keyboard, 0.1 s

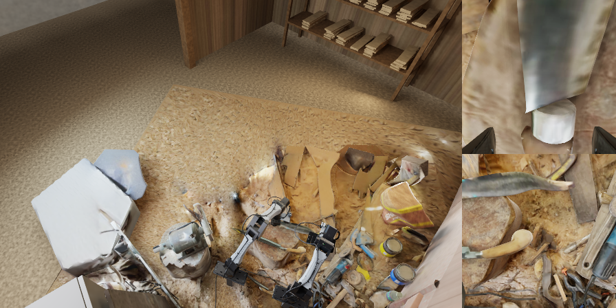R 502 1517 558, 18 88 43, 92 0 -38, 98. L 310 1811 808, 0 100 2, -13 2 -99, 61. Camera 1846, 0 79 61, 100 0 0

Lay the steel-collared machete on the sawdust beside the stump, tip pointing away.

L> f1 x1
